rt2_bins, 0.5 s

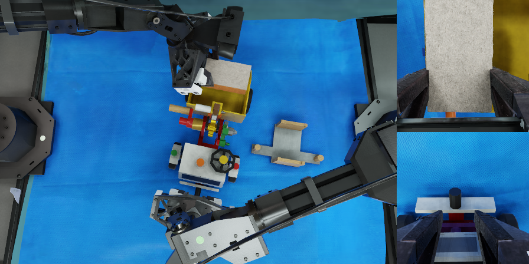R -146 20 64, 26 -5 -97, 21 98 1, 30. L 118 -17 130, -7 -52 -85, -98 20 -4, 48. Camera -136 20 657, 23 -1 -97, 1 -100 1

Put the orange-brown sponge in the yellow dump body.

0 132 127 111 128 128 128 159 128 128 114 130 126 129 230
